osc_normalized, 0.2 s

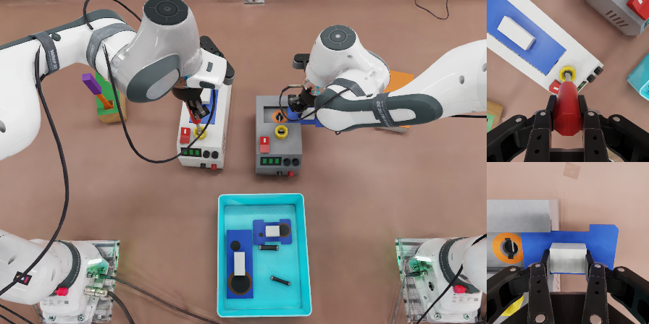R 425 -154 129, 1 1 -100, -1 -100 -1, 40. L 369 162 270, 0 3 -100, -83 -56 -1, 27. Camera -38 27 1054, 32 1 -95, -1 -100 -1

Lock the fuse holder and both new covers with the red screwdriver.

[-0.001, 0.005, -0.002, 0.000, 0.000, 0.000, 0.98, 0.000, 0.000, 0.000, 0.000, 0.000, 0.000, 1.00]
